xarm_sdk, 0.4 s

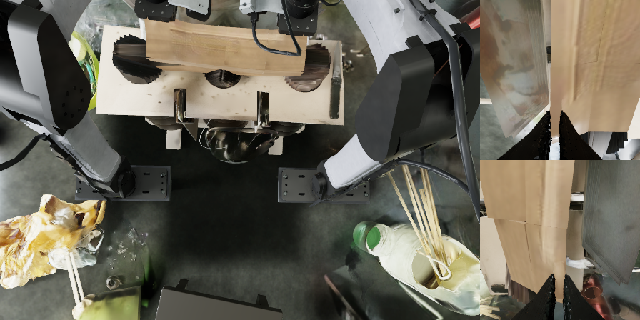R 311 -129 576, 2 -2 -100, 100 -6 2, 9. L 337 125 564, 2 5 -100, -100 7 -2, 9. Camera -9 -17 1144, 9 -3 -100, 1 -100 3
right.set_servo_cartesian([310.6, -128.7, 576.1, 178.7, 0.8, 86.5])
right.set_gripper_position(77)
left.set_servo_cartesian([337.2, 125.4, 564.2, -179.1, 2.8, -94.0])
left.set_gripper_position(78)

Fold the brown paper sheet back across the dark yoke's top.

right.set_servo_cartesian([323.0, -129.1, 551.5, 180.2, 1.6, 86.0])
right.set_gripper_position(0)
left.set_servo_cartesian([347.5, 126.2, 551.8, -178.8, 0.5, -94.6])
left.set_gripper_position(0)
